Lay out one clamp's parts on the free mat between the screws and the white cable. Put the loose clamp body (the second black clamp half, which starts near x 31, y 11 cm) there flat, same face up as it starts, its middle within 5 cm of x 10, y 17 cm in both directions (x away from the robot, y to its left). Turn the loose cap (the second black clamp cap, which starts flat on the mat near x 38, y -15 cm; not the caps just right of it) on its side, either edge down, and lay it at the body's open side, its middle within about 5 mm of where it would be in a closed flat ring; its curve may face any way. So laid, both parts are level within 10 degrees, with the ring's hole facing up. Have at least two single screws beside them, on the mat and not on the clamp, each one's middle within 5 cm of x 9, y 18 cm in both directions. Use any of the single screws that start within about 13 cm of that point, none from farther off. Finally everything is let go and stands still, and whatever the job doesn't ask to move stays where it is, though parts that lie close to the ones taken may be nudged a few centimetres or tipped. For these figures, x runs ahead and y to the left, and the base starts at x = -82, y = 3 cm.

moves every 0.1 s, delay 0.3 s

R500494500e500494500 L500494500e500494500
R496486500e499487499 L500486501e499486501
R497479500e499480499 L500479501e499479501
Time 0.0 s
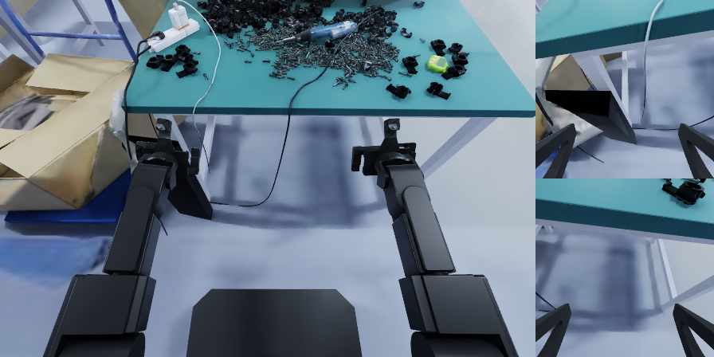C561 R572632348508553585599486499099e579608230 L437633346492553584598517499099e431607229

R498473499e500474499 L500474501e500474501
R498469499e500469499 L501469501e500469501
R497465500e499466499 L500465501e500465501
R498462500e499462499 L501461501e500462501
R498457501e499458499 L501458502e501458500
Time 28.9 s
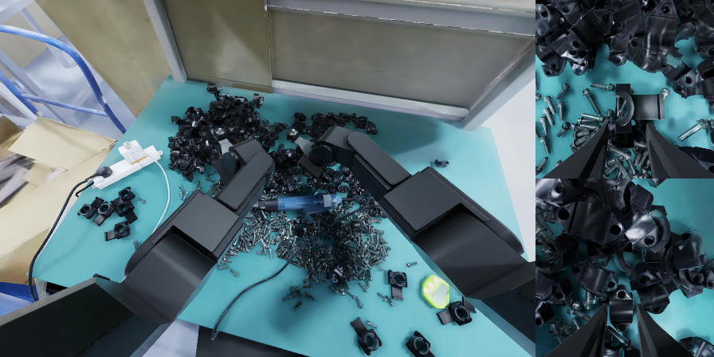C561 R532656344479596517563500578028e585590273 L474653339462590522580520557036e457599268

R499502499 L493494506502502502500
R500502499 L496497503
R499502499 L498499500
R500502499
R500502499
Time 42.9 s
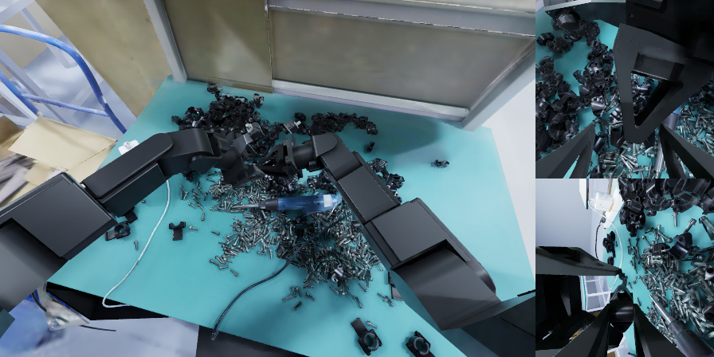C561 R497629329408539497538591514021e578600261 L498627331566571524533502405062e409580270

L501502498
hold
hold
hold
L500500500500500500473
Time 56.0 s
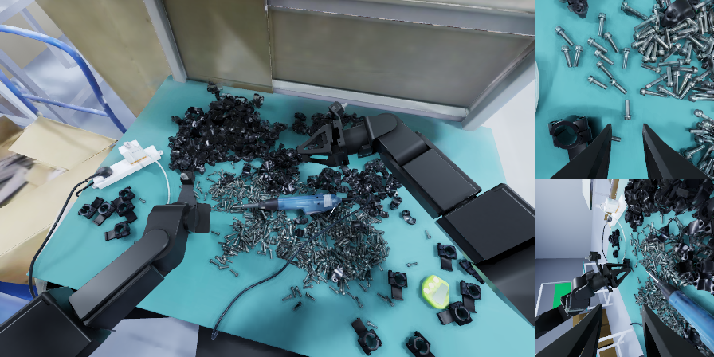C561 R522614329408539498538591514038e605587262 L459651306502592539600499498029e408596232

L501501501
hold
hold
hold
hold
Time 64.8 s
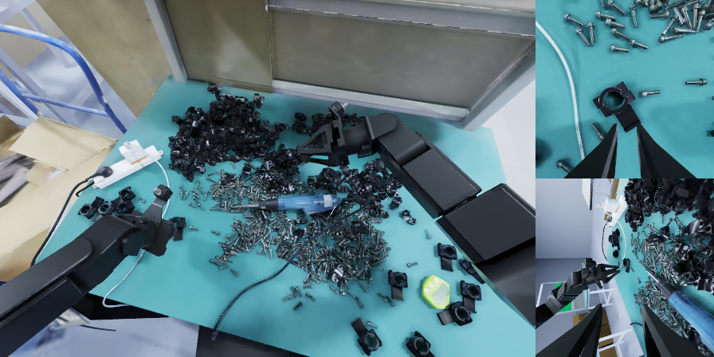C561 R522614329408539498538591514038e605587262 L444647296520592534588498453019e386575226

L499500504501520503500
L498501505500520504500
L499500506500519503500
L499500506501519503500
L498500505501519503500
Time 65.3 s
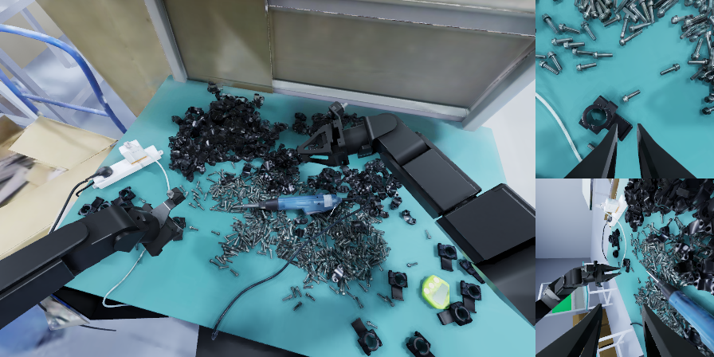C561 R522614329408539498538591514038e605587262 L448647296531592524565498424019e384571234

L499500505501519502500
L498501506501519503500
L498501506500519503500
L501501505500519502500
L503501506501519502500
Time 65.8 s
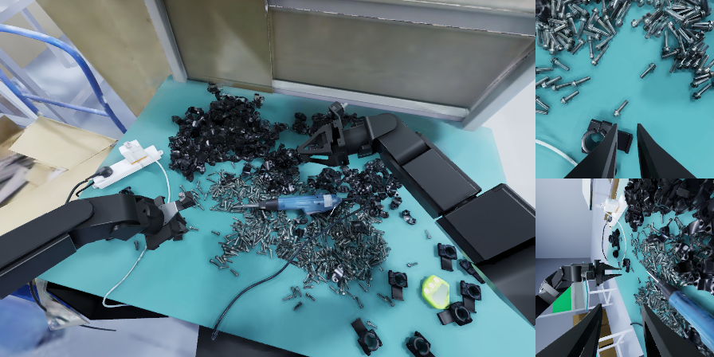C561 R522614329408539498538591514038e605587262 L452647297538592513534499406019e384568244

L506502505501518501500
L507503505501516501500
L503507504500511502500
L502508503500506501500
L501509502500504501500
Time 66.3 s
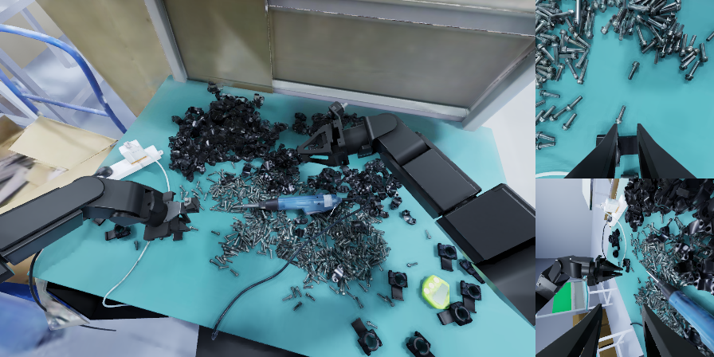C561 R522614329408539498538591514038e605587262 L454647298539592501502500400019e386567252

L500508501500503502500
L501507503
L500507502
L499507502
L498504501
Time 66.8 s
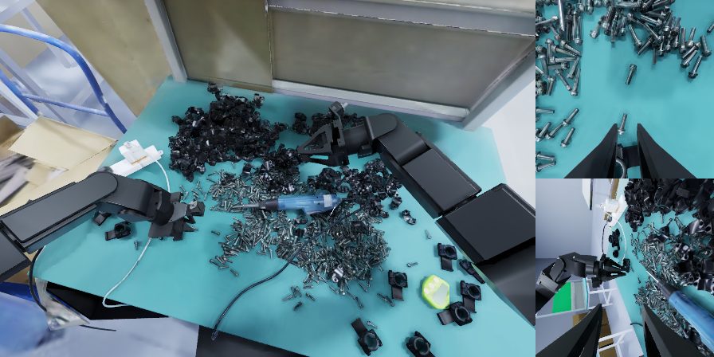C561 R522614329408539498538591514038e605587262 L456651299539592498495500400019e389569256

L499502501
hold
hold
hold
hold
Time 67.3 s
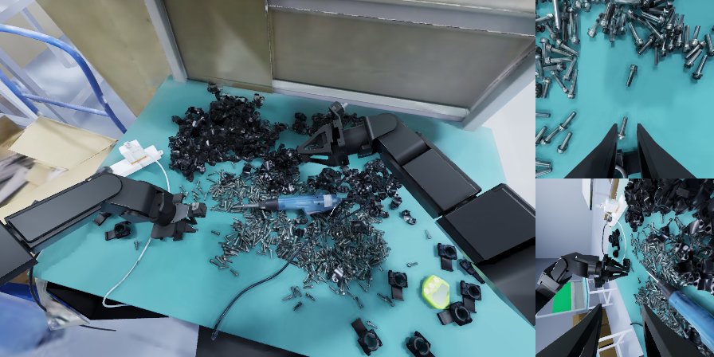C561 R522614329408539498538591514038e605587262 L456652299539592498495500400019e389570256

hold
hold
hold
hold
hold
L500502501
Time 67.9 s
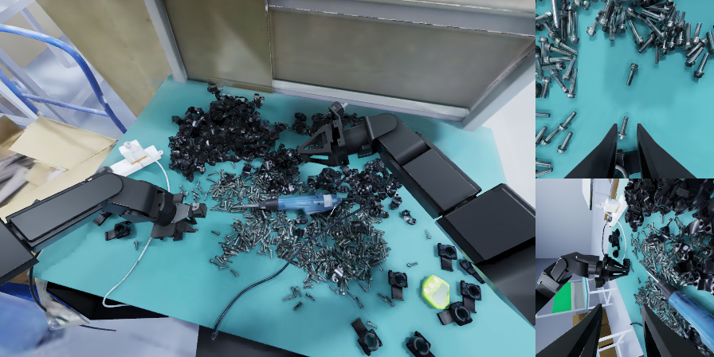C561 R522614329408539498538591514038e605587262 L455653299538593498494500400019e390570257

L501505501
L501506501
L501506500
L500506501
L500505500
L501505500
L500505500
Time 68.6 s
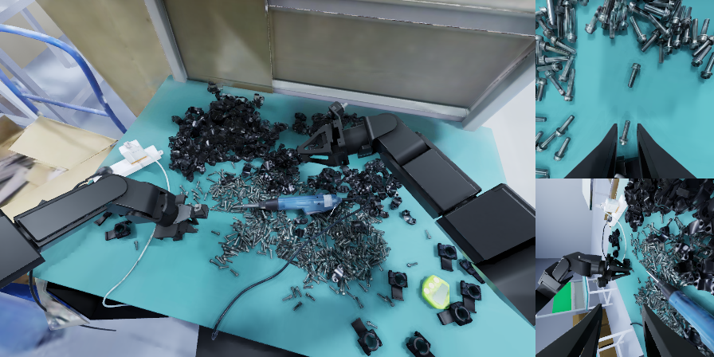C561 R522614329408539498538591514038e605587262 L456655299538593498494500400019e391571257

L500504499
L500504499
L500504499
L500504499
L500500500
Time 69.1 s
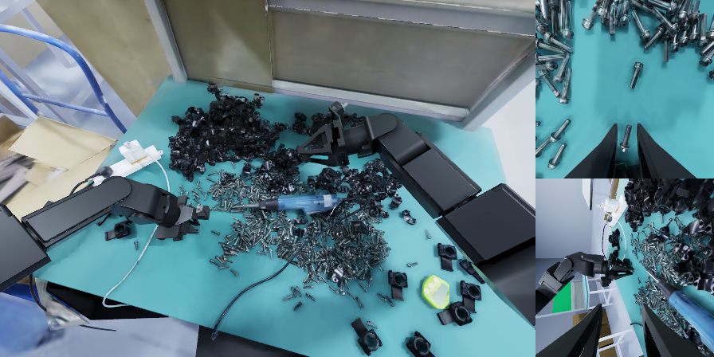C561 R522614329408539498538591514038e605587262 L456657300538593498494500400019e392572258

hold
hold
hold
hold
hold
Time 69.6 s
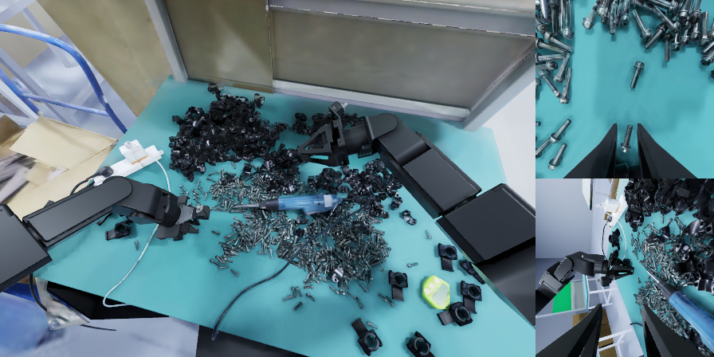C561 R522614329408539498538591514038e605587262 L456657300538592498494500400019e392572258

L500499500
L500499500500500499481
L500499500500500499481
L499499501501499500493
hold
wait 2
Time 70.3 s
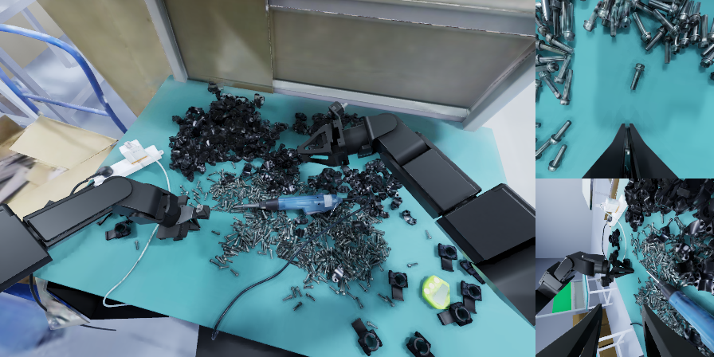C561 R522614329408539498538591514038e605587262 L456657300539592498494500400004e392572258

L499494499
L499490499
L498481497500498499497
L496473496500496499497
L490473495502492499497
L490477490502488498497
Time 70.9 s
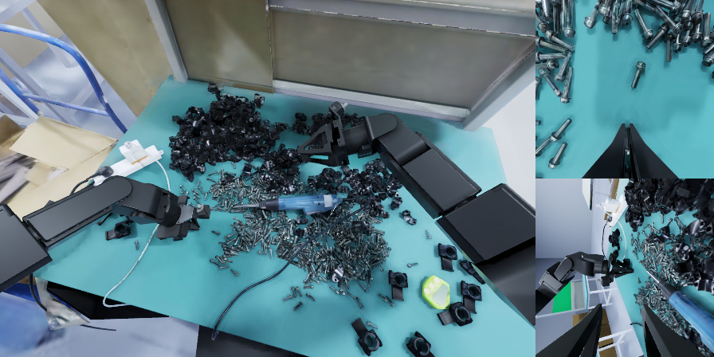C561 R522614329408539498538591514038e605587262 L456656299538593497496499400004e391571257

L488487482500486499497
L488492482500485499497
L489494484500483498497
L487494484500483498497
L487495483500483499497
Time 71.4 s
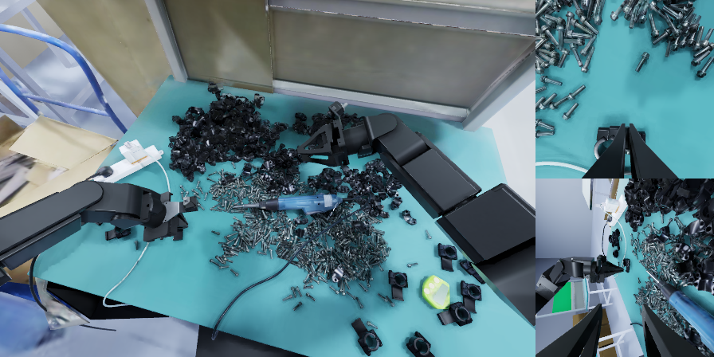C561 R522614329408539498538591514038e605587262 L450649298536593509521501402004e384566248

L487494484500483499497
L491498484500486498497
L491503486500489498497
L494507490500493498497
L495507493500496499497
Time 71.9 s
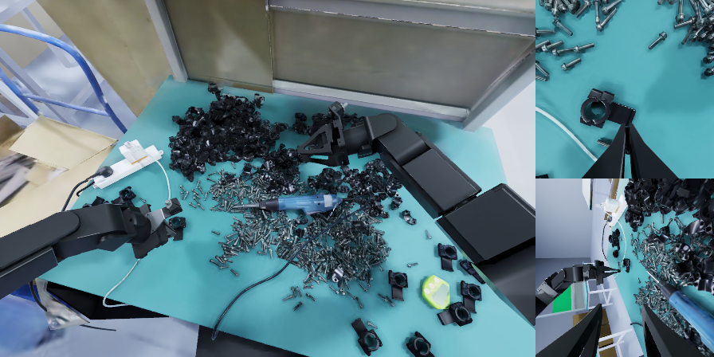C561 R522614329408539498538591514038e605587262 L442650292532593520551501414004e380564238

L495507497
L494508497
L496508497500499500497
L499508496
L500508495
